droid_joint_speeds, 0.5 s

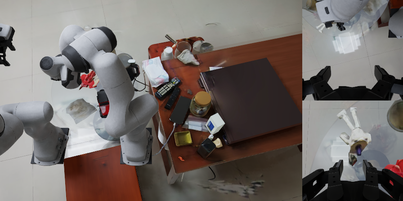R joints 36 29 12 -124 -60 161 43, 381 218 37, 33 8 -94, 24 -97 0, 40. L joints 8 -46 10 -147 9 102 59, 292 359 370, 0 2 -100, -100 1 0, 85. Camera -391 -327 1260, 45 1 -89, 0 -100 0

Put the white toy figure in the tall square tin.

[0.03, 0.08, -0.04, 0.06, -0.06, 0.02, 0.05, 0.53, 0.00, 0.00, 0.00, 0.00, 0.00, 0.00, 0.00, 0.00]
